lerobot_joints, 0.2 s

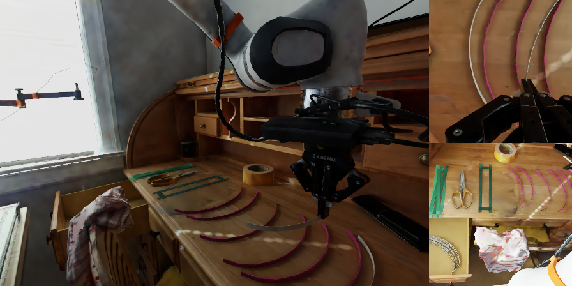R joints -37 38 1 -95 0 135 -33, 559 -405 109, 2 -1 -100, 4 100 -1, 1. Camera 195 -562 316, 60 77 -20, 79 -62 -4
{"j1.pos": -37.0, "j2.pos": 38.4, "j3.pos": 1.2, "j4.pos": -94.5, "j5.pos": -0.5, "j6.pos": 135.0, "j7.pos": -33.0, "grip.pos": 1}

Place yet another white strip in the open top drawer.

{"j1.pos": -37.2, "j2.pos": 35.9, "j3.pos": 1.3, "j4.pos": -97.6, "j5.pos": -0.4, "j6.pos": 134.3, "j7.pos": -33.3, "grip.pos": 0}
